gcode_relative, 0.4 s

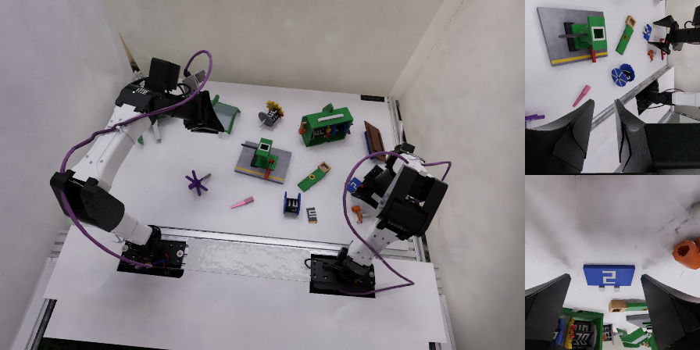R 304 -386 23, 6 7 -100, -81 59 -1, 88. L 320 118 278, 38 -67 -63, -22 -73 65, 27. Camera -161 -50 922, 47 3 -88, 10 -99 2

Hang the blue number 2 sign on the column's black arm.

T1 G91 G1 X-0.4 Y0.3 Z-0.3
T2 G91 G1 X0.0 Y0.0 Z0.0 A0.0 B0.0 C0.0 S27.5
